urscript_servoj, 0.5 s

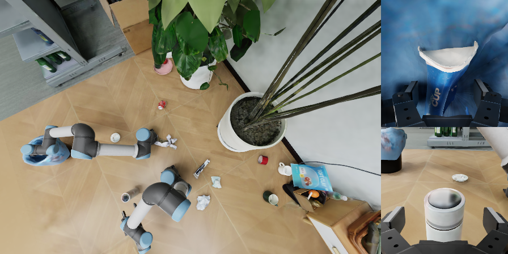R joints -339 -88 120 -72 -156 143, -343 -240 247, -4 97 -25, 100 5 0, 85. L joints -32 -42 63 -120 -90 0, -767 524 91, -14 9 -99, 53 85 0, 56. Camera 222 -190 1437, 12 19 -97, 85 -53 0
servoj([-5.9120, -1.5365, 2.1031, -1.2581, -2.7311, 2.4904]) # right
rq_move(0) # right
servoj([-0.5582, -0.7378, 1.1021, -2.0987, -1.5724, -0.0020]) # left
rq_move(88) # left

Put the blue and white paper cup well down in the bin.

servoj([-0.5598, -0.7376, 1.0983, -2.0924, -1.5724, -0.0035]) # left
rq_move(46) # left
